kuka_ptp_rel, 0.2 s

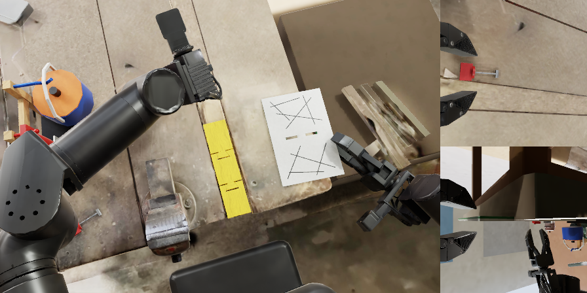R joints -72 -71 145 -95 18 8 -74, 366 -324 6, 84 54 1, -1 0 100, 37. L joints -89 12 -101 -68 146 15 66, 604 1 58, 42 6 -91, 14 -99 0, 58. Camera 206 16 890, 24 -6 -97, -26 -97 0

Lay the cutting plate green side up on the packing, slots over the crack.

R: PTP_REL {A1 0.33, A2 0.25, A3 -0.81, A4 -0.35, A5 -0.08, A6 0.43, A7 0.71}
R: GRIP(35.3)
L: GRIP(56.2)
